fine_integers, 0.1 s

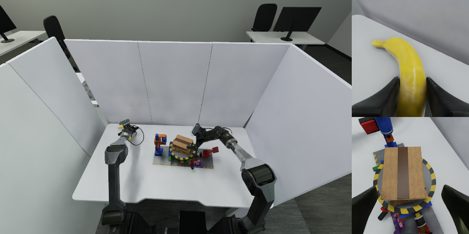R 405 -50 199, 26 60 -76, 92 -38 1, 99. L 597 446 17, 57 34 -75, 50 -86 -1, 41. Camera -95 19 944, 68 4 -73, 5 -100 0
40484,-5026,19947,-21869,-14723,-8222,9889,59670,44600,1662,-26751,-7192,-10153,4062

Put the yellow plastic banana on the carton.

39578,-8795,21400,-21411,-14655,-8562,9960,59893,44620,1563,-26746,-7057,-10130,3978
